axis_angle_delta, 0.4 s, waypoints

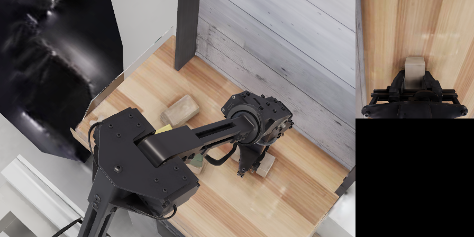R 319 -43 23, 0 -1 -100, -98 -18 0, 28. Camera 9 -165 877, 30 27 -92, 67 -74 0

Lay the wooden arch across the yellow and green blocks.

position: -2.1 2.3 5.9; rotation: 0.07 0.96 -0.28 0.7; gripper: 0.0
